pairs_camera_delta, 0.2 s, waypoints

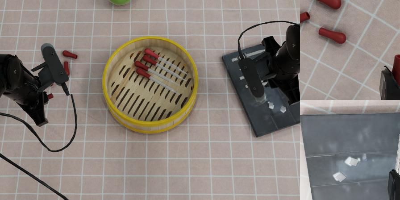R 262 -41 855, -1 27 96, -32 -91 26, 5. L -237 -1 850, 6 21 97, 45 87 -22, 10. Camera 865, -2 -35 -94

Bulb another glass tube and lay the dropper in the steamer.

R: position x=-14 y=-4 z=-34 rotation rx=+5.9 ry=-5.0 rz=+8.0 grip=-5 | L: position x=+24 y=-13 z=-47 rotation rx=+7.0 ry=+4.6 rz=-24.5 grip=-10
